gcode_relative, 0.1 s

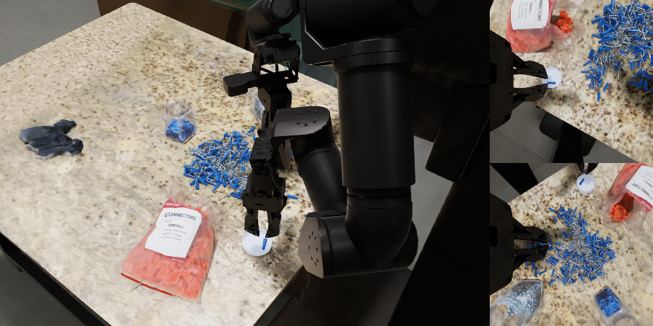R 294 -21 73, -2 8 -100, 85 -52 -6, 7. L 146 214 48, 0 0 -100, -90 -44 -1, 15. Camera -206 730 898, 43 -56 -71, -79 -61 0

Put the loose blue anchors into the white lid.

T1 G91 G1 X-7.9 Y7.1 Z0.6 A1.6 B-0.7 C0.0 S3.3
T2 G91 G1 X-1.7 Y7.1 Z5.4 A0.0 B0.0 C0.0 S33.8
